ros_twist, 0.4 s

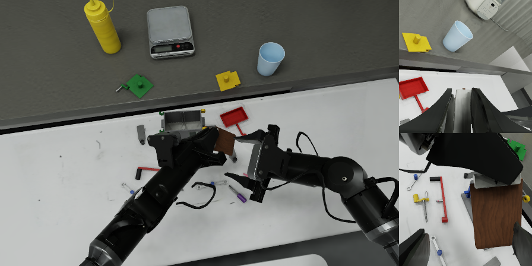R 319 -104 239, 44 67 -60, 89 -42 18, 74. L 372 -52 266, 69 -67 -29, -39 -67 63, 13. Camera 161 1 794, 38 -5 -92, -14 -99 0

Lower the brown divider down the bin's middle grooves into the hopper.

right_twist: {linear: {x: -0.002, y: -0.027, z: -0.011}, angular: {x: 0.43, y: -0.01, z: -0.44}}
right_gripper: {position: 0.088}
left_twist: {linear: {x: 0.066, y: 0.034, z: 0.052}, angular: {x: 0.61, y: -0.04, z: 0.22}}
left_gripper: {position: 0.000}
